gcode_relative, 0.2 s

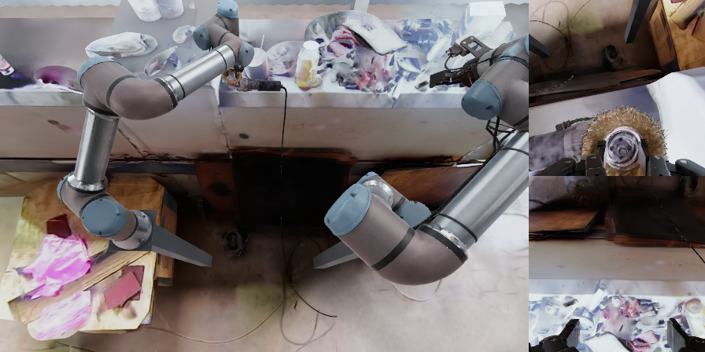R 373 -562 419, 46 0 -89, -1 100 0, 87. L 694 134 102, -4 5 -100, 21 98 4, 36. Camera -203 -17 1087, 37 0 -93, 1 -100 0

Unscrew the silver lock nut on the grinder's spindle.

T2 G91 G1 X0.0 Y0.0 Z0.0 A0.0 B0.0 C0.0 S36.4
